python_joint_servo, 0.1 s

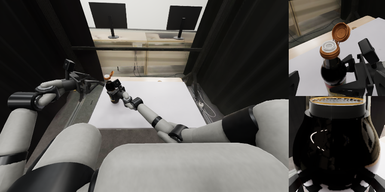R joints -4 -14 -40 -75 -5 7 -14, 560 272 113, 56 82 -15, 82 -57 -2, 60. L joints 28 52 55 -132 54 35 -50, 485 323 262, 75 -61 -27, -63 -78 1, 89. Torso joints 523. Base. Camera 68 55 572, 69 -3 -72, -2 -100 3
right.servo_j([-0.077, -0.247, -0.699, -1.302, -0.086, 0.127, -0.239])
right.gripper.move(0.060)
left.servo_j([0.494, 0.901, 0.958, -2.309, 0.949, 0.608, -0.877])
left.gripper.move(0.089)
torso.move(0.523)
base.move(0.000, 0.000, 0.000)

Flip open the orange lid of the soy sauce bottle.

right.servo_j([-0.077, -0.268, -0.688, -1.249, -0.098, 0.060, -0.241])
right.gripper.move(0.020)
left.servo_j([0.494, 0.901, 0.962, -2.309, 0.951, 0.605, -0.877])
left.gripper.move(0.090)
